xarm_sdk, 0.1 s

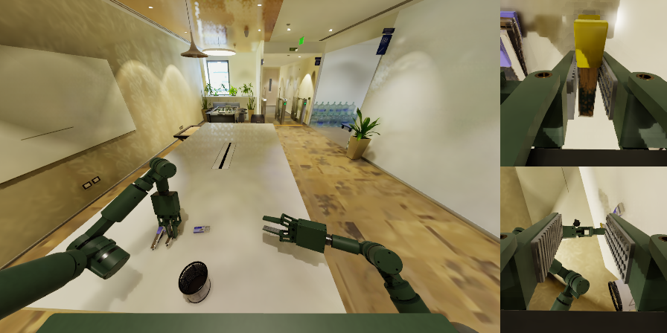R 474 -70 144, 39 91 -14, -27 -3 -96, 38. L 498 359 33, -23 0 -97, -2 -100 0, 16. Base. Camera 106 -1 646, 85 0 -52, 0 -100 0
right.set_servo_cartesian([474.2, -70.5, 143.6, -98.0, 13.9, -25.1])
right.set_gripper_position(381)
left.set_servo_cartesian([497.7, 359.0, 33.0, 179.9, 13.3, -1.1])
left.set_gripper_position(162)
base.move(0.0, 0.0, 0.0)

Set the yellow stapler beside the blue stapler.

right.set_servo_cartesian([474.2, -70.4, 143.7, -98.0, 13.8, -25.0])
right.set_gripper_position(403)
left.set_servo_cartesian([496.9, 360.3, 28.4, 179.9, 13.3, -1.1])
left.set_gripper_position(0)
